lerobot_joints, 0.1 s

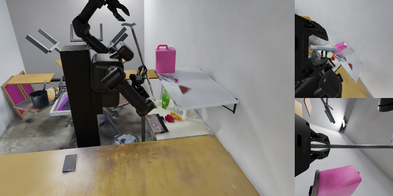R joints 137 -171 -86 -101 -9 -24 -44, 273 274 452, 43 71 56, 81 -57 11, 20. L joints -51 174 25 -90 83 77 -98, 139 181 858, 69 -12 -71, -51 -78 -36, 76. Camera -45 -1467 1060, 18 87 -46, 98 -20 0
{"right_j1.pos": 137.1, "right_j2.pos": -170.8, "right_j3.pos": -85.9, "right_j4.pos": -101.5, "right_j5.pos": -9.3, "right_j6.pos": -23.7, "right_j7.pos": -43.9, "right_grip.pos": 21, "left_j1.pos": -51.2, "left_j2.pos": 173.8, "left_j3.pos": 24.9, "left_j4.pos": -89.7, "left_j5.pos": 83.2, "left_j6.pos": 77.1, "left_j7.pos": -98.0, "left_grip.pos": 80}

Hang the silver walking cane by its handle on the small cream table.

{"right_j1.pos": 137.1, "right_j2.pos": -170.8, "right_j3.pos": -86.0, "right_j4.pos": -101.5, "right_j5.pos": -9.3, "right_j6.pos": -23.7, "right_j7.pos": -43.7, "right_grip.pos": 0, "left_j1.pos": -50.4, "left_j2.pos": 173.5, "left_j3.pos": 24.9, "left_j4.pos": -93.5, "left_j5.pos": 83.3, "left_j6.pos": 76.2, "left_j7.pos": -97.1, "left_grip.pos": 68}
